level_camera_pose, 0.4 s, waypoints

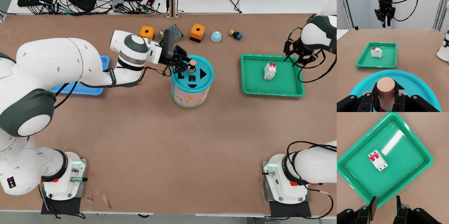R 539 781 543, 0 100 0, 72 0 -70, 38. L 90 768 526, 89 45 -3, -3 0 -100, 30. Camera 1024, -2 93 36, 100 2 0
R635695386500600500572500430038 L522692381589545497497500400030

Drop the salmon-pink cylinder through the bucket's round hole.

R635695386500600500572500430039 L524695385590543500499502400000
